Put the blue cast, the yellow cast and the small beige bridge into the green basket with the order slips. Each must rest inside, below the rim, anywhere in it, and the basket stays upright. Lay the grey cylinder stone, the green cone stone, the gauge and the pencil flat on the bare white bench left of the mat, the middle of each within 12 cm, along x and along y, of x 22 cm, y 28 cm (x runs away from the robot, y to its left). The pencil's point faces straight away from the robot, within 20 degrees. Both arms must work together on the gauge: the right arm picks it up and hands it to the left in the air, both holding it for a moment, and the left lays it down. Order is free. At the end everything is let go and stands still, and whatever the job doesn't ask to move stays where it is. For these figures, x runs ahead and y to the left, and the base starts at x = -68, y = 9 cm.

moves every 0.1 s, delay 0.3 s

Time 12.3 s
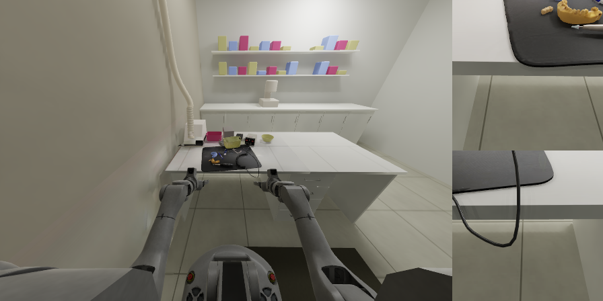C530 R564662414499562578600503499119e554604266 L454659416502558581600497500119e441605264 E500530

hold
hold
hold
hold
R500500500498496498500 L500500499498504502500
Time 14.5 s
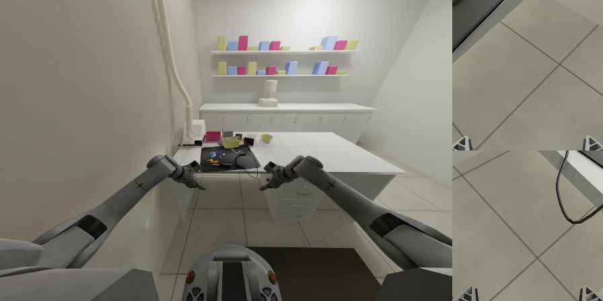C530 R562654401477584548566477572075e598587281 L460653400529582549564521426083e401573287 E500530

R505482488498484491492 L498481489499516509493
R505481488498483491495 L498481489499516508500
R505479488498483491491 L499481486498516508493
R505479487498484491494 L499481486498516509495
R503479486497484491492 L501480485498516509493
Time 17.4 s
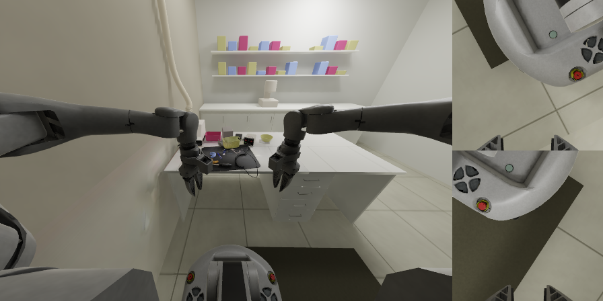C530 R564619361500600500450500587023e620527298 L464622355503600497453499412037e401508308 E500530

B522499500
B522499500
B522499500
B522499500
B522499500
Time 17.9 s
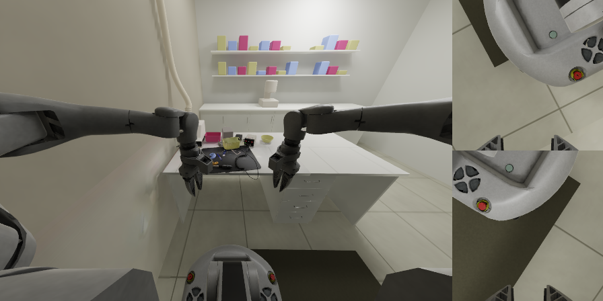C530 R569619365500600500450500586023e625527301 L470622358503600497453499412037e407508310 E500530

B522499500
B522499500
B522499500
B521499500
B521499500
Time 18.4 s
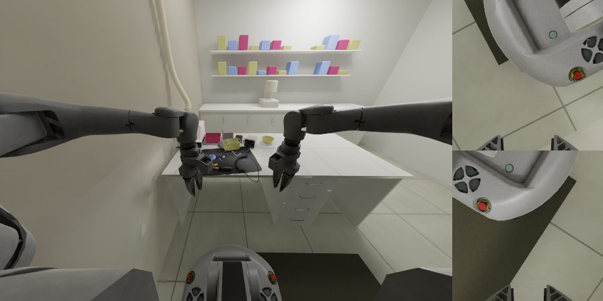C530 R564619361500600500450500587023e620527298 L464622355503600497453499412037e402508307 E500530

B521499500
B522499500
B522499500
B522499500
B522499500
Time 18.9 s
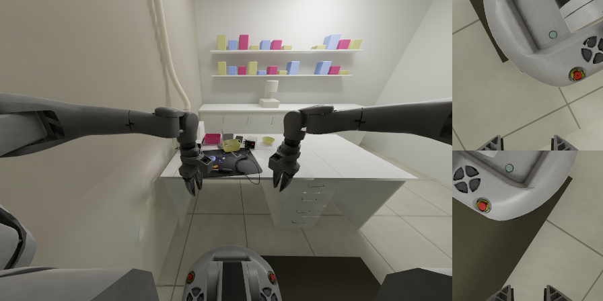C531 R561620363500600500449500586023e618528301 L462623356503600497454499411037e400509308 E500530

B522499500
B522499500
B522499500
B522499500
B522499500
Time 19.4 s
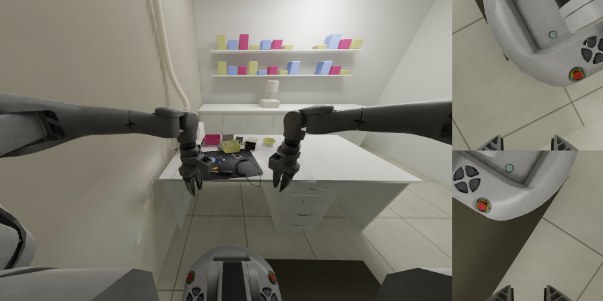C530 R564620367500600500448500586023e621527305 L465622359503600497455499411037e402508310 E500530

B522499500
B521499500
B521499500
B521499500
B522499500
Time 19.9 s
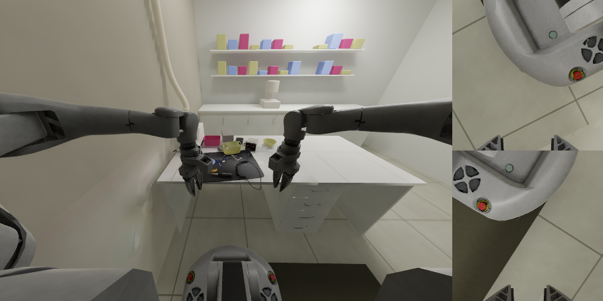C530 R562620364500600500449500586023e619527302 L463622357503600497454499411037e400508308 E500530

B522499500
B522499500
B522499500
B522499500
B522499500
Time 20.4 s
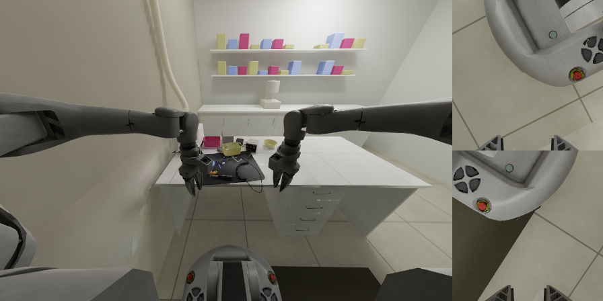C530 R558617361500600500450500586023e615525298 L459620354503600497453499412037e396506306 E500530

B522499500
B522499500
B522499500
B522499500
B522499500
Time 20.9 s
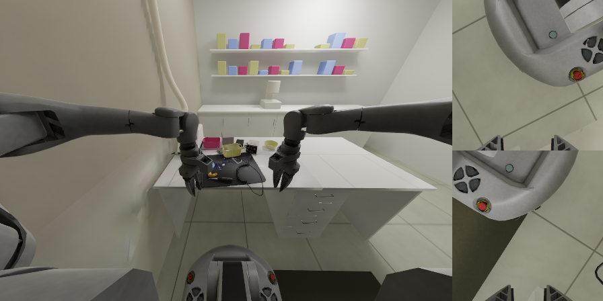C531 R562616358500600500450500587023e618524294 L462619352503600497453499412037e399505304 E500530

B521499500
B521499500
B521499500
B522499500
B522499500
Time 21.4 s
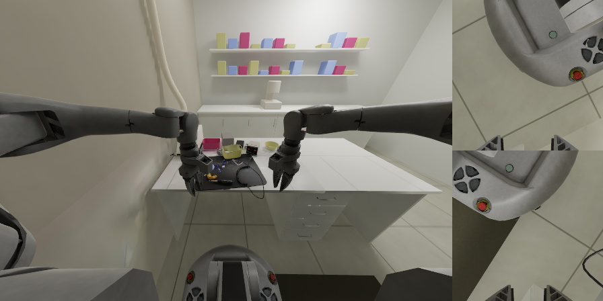C530 R560619362500600500450500587023e615527299 L460622356503600497453499412037e397508309 E500530

B522499500
B522499500
B522499500
B522499500
B522499500
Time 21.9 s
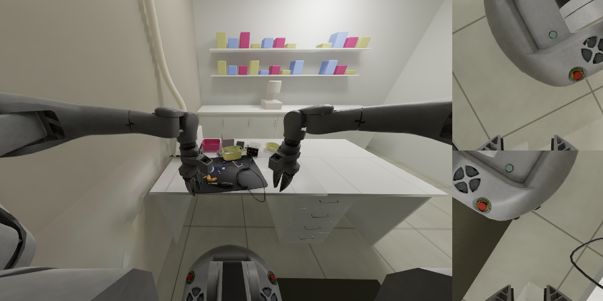C531 R564623361500600500449500586023e621530298 L465626354503600497454499411037e402511306 E500530

B522499500
B522499500
B522499500
B521499500
B521499500
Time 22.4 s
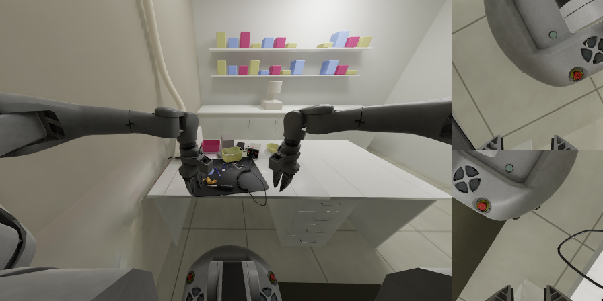C530 R565618365500600500449500586023e621525302 L465621357503600497454499411037e403507309 E500530

B521499500
B522499500
B522499500
B522499500
B522499500
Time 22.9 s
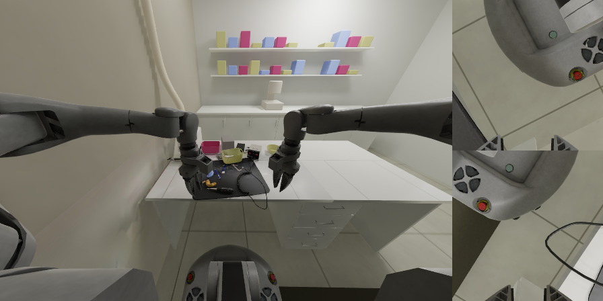C530 R567621364500600500449500586023e624528301 L468623357503600497454499411037e405509308 E500530

B522499500
B522499500
B522499500
B522499500
B522498500
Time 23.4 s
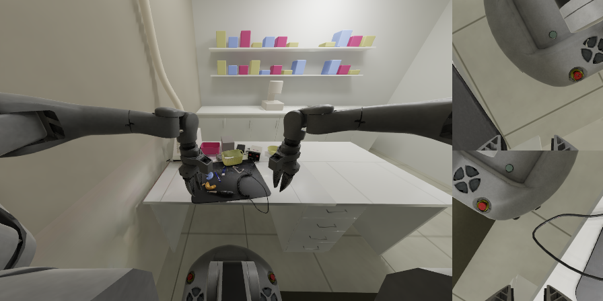C530 R567618363500600500449500586023e624526301 L467621355503600497454499411037e405507306 E500530

B521498500
B521498500
B521499500
B522499500
B522499500
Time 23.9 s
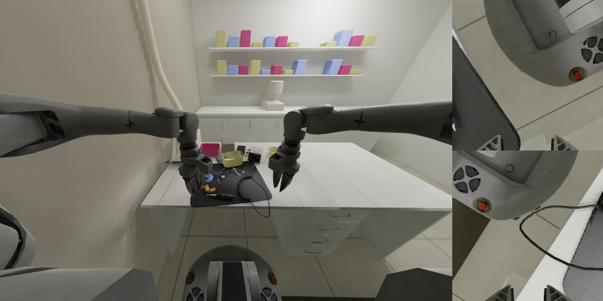C530 R563617362500600500450500587023e619524299 L463620356503600497453499412037e400505309 E500530

B522499500
B522499500
B522499500
B522499500
B522499500
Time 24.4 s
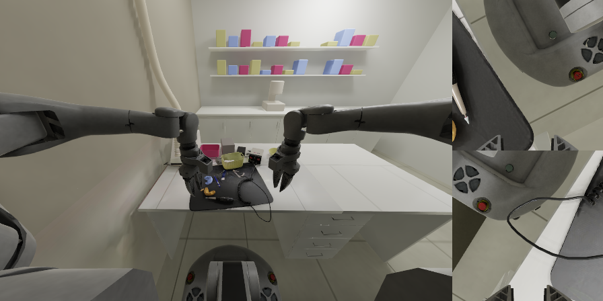C530 R564615364500600500450500587023e620523301 L465618358503600497453499412037e402504311 E500530

B522499500
B522499500
B521499500
B521499500
B521499500
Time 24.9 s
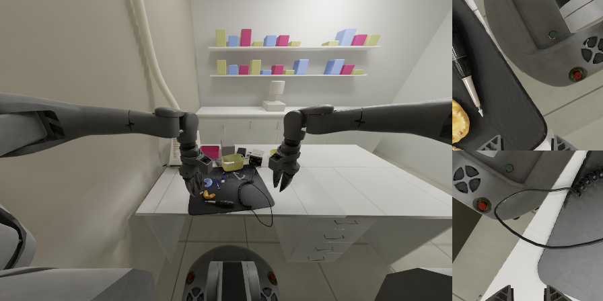C531 R566620361500600500450500586023e622528298 L466623354503600497453499411037e403509306 E500530

B522499500
B522499500
B522499500
B522499500
B522499500
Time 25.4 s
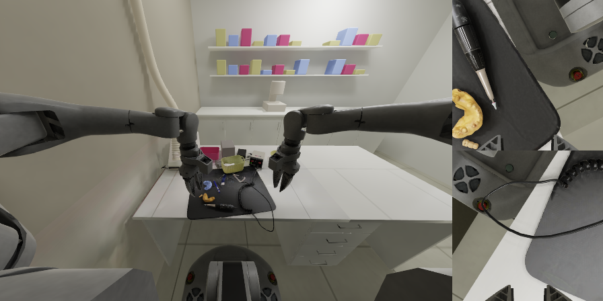C531 R561624361500600500450500586023e618531298 L462626354503600497453499412037e399512306 E500530

B522499500
B522499500
B522499500
B522499500
B522499500
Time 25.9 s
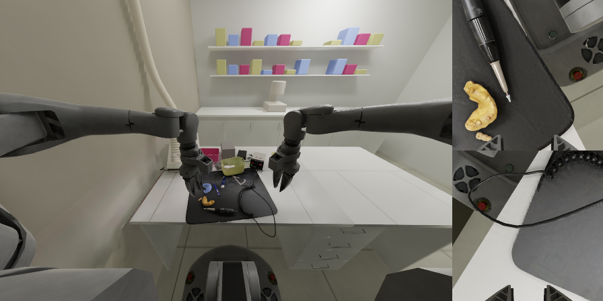C530 R562622361500600500449500586023e619530299 L463625354503600497454499411037e400511306 E500530

B521499500
B521499500
B521499500
B522499500
B522499500
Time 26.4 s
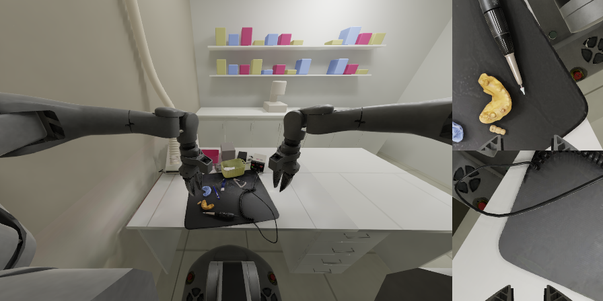C530 R563618363500600500450500587023e619526300 L463621357503600497453499412037e400507309 E500530

B522499500
B522499500
B522499500
B522499500
B522499500
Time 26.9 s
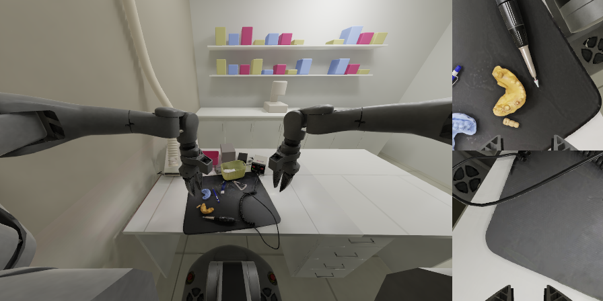C530 R564619361500600500449500586023e620526299 L465621354503600497454499411037e402507306 E500530

B522499500
B522499500
B521499500
B521499500
B521499500
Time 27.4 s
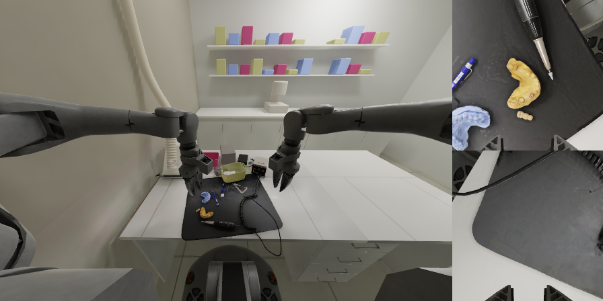C530 R565618363500600500449500586023e621525300 L465620355503600497454499411037e403506307 E500530

B522499500
B522499500
B522499500
B522499500
B522499500
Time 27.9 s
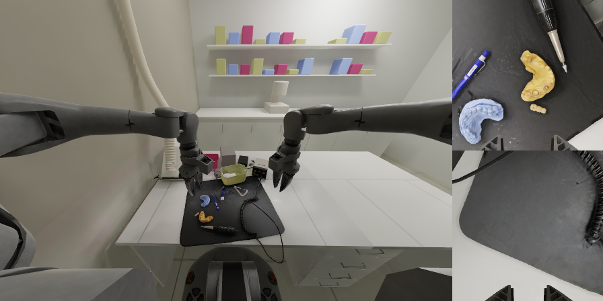C530 R568618365500600500448500586023e625525303 L468620357503600497455499411037e406506308 E500530

B522499500
B522499500
B522499500
B522499500
B522499500
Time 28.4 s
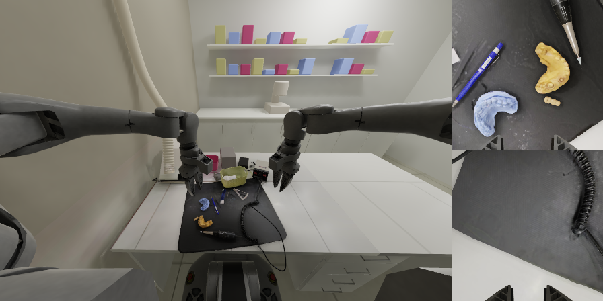C530 R564621363500600500449500586023e621529301 L465624356503600497454499411037e402510308 E500530

B521499500
B521498500
B521498500
B522498500
B522499500
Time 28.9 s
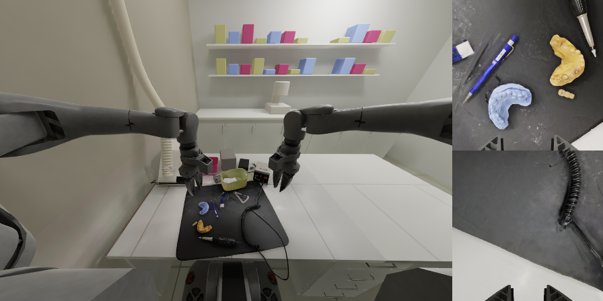C531 R565622362500600500450500586023e621530299 L466625355503600497453499412037e403511307 E500530

B522499500
B522499500
B522499500
B517499500
B512499500
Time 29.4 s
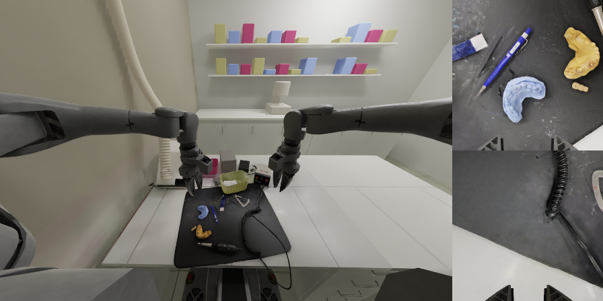C530 R560620360500600500450500586023e616527297 L460622354503600497453499412037e397508305 E500530

B507499500
hold
hold
hold
hold
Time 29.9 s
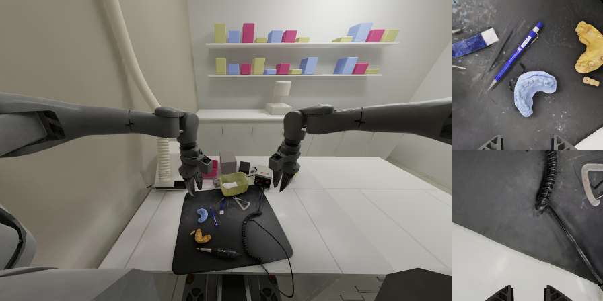C530 R563617362500600500450500587023e619525298 L463620356503600497453499412037e401506309 E500530

L503503502500502500500e502500502
L511511504501510500500e509500507
L521522506502519501500e517499514
L529529505503526501500e525498519
L533533501502530501500e530498521
L531533494501531500500e531498519
L526531489499529500500e530498516
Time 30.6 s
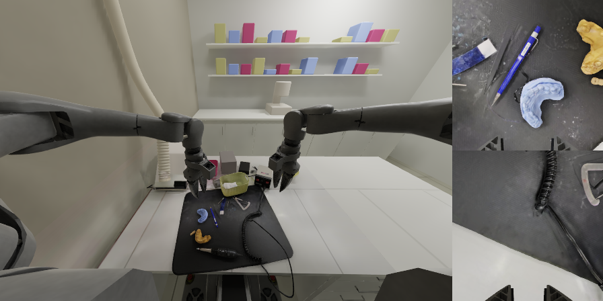C530 R563617362500600500450500587023e619525298 L470629356502600498434500425037e406506313 E500530

L518524487498523500500e525498513
L511514492499515500500e517499508
L504505499501507501500e508499503
L501501503
L500500502
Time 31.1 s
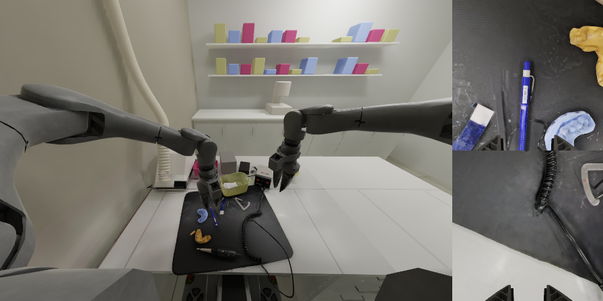C530 R563617362500600500450500587023e619525298 L480642351502600495410499457037e417506320 E500530

L499500502
L499500502
L499500503
hold
hold
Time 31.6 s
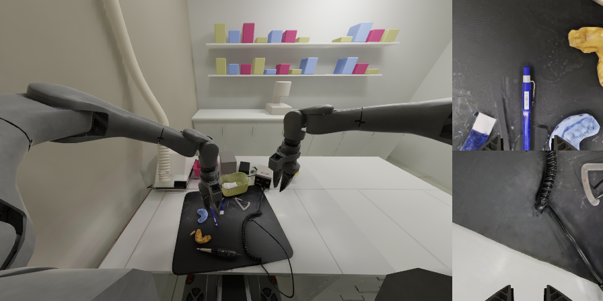C530 R563617362500600500450500587023e619525298 L481643351501600496408499461037e419505320 E500530

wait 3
L502507496
L503515492
L506523485499500499490
L507524484499500499490
L506520486499500500495e511505505
L505518490e511504505
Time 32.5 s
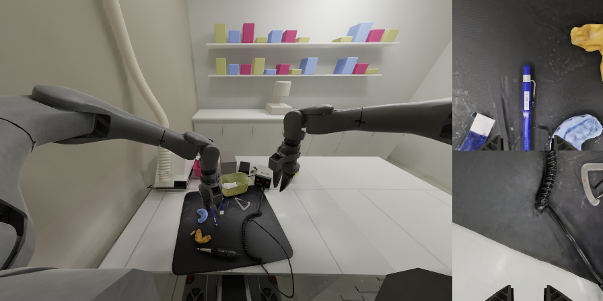C530 R563617362500600500450500587023e619525298 L481647349501600497408499460031e421507321 E500530

L505513494
L503513495
L501512495
L501510497
L501508497
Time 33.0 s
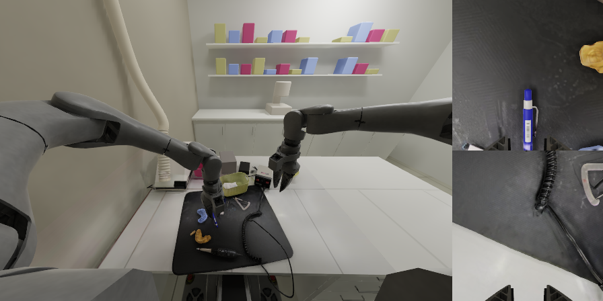C530 R563617362500600500450500587023e619525298 L483655346500600496408499460026e424511323 E500530

L501507498
L501507499
L501507499
L501505498
L501504498
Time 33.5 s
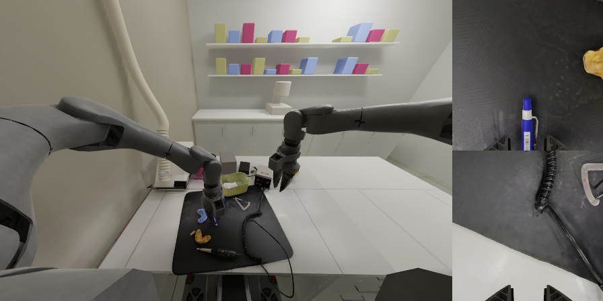C530 R563617362500600500450500587023e619525298 L483658345500600496408499460026e425513324 E500530

L500504499
L500504499
L501502499
L501502499
L501501499
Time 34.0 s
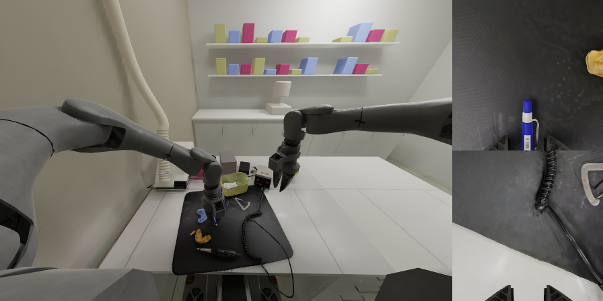C530 R563617362500600500450500587023e619525298 L483660345500600496408499460026e425514324 E500530

L501501499
hold
hold
L501501499
L501502498
L501502498
L501502498
L501502498
L501502499
L501502498
L501502498
L501501498
L501501498
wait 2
L501501498499500499475
L500501499499500499475
L499500498499500500490
L500500498499500500490
L500500498500500500490
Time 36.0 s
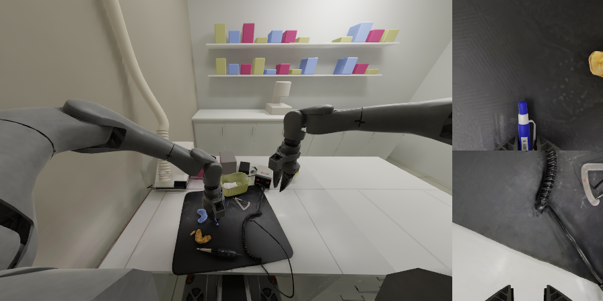C530 R563617362500600500450500587023e619525298 L483660345501600496408499460011e425514324 E500530

L500494498
L500488498
L500473502
L501462502
L497469501500504499490
L492482499500510499490
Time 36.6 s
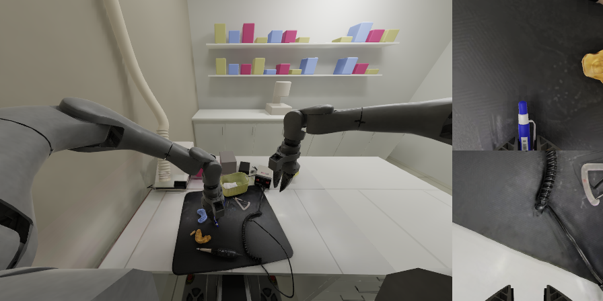C530 R563617362500600500450500587023e619525298 L483657344500600496408499461011e424512323 E500530

L484486497500516500490
L480484497500519500490e490480491
L488488499500528500490e500483495
L498492503501536500490
L500497501500540500490
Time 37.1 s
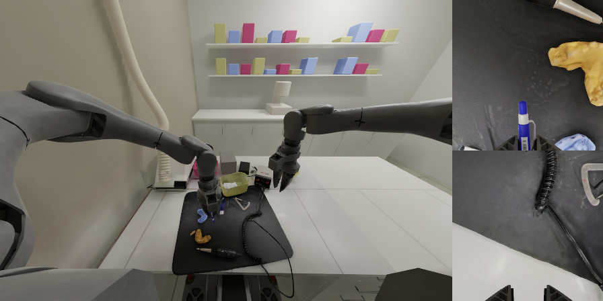C530 R563617362500600500450500587023e619525298 L478647343500600495403499476011e420505320 E500530

L499499499499540500490
L499499499499524501490
L501498499500507501490
L502498501
L502498501
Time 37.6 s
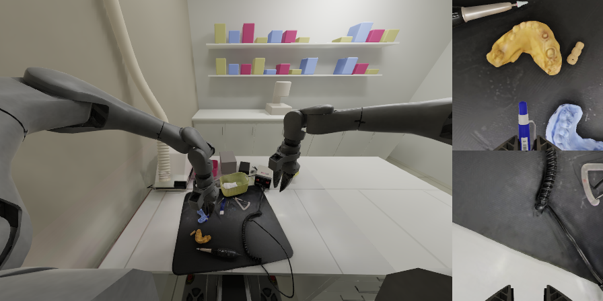C530 R563617362500600500450500587023e619525298 L475645344497600496407499538011e423500320 E500530

L502498502
L502498502
L501499502
hold
hold
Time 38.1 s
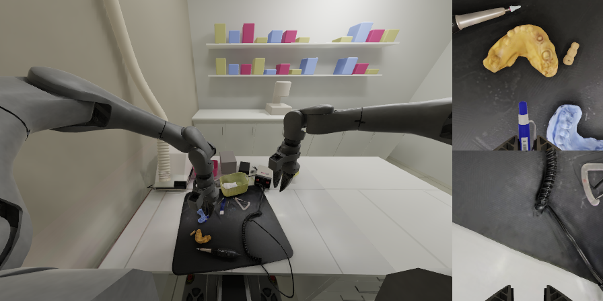C530 R563617362500600500450500587023e619525298 L476645344497600496408499538011e422500320 E500530

L493500503500499500490e494500498
L472502506501494501490e481500492
L445505508501488501490e464501484
L426508505501483501490e451504474
L420510497501481501490e445507466
L423513485500479500490e445510459
L434515476500480498490e449513455
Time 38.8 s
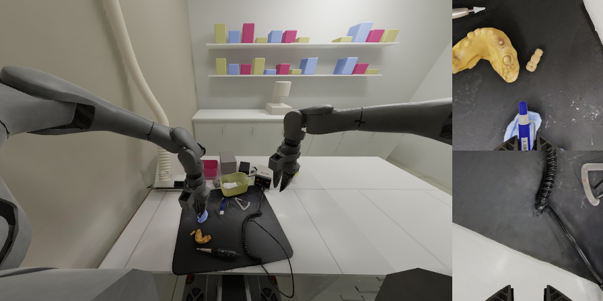C530 R563617362500600500450500587023e619525298 L461646347496600497404497528011e414500316 E500530

L449514473500482497490e457515456
L468512475499486496490e469514463
L483508484499491497490e482510477
L494504491499496499490e492505490
L499502495
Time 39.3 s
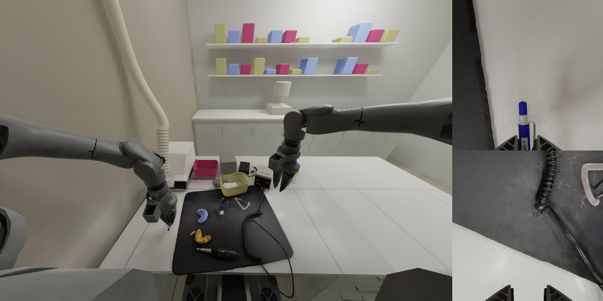C530 R563617362500600500450500587023e619525298 L427653337498600496400498495011e391506298 E500530

L500502497
L500502497
L500501497
L500501497
L500501498
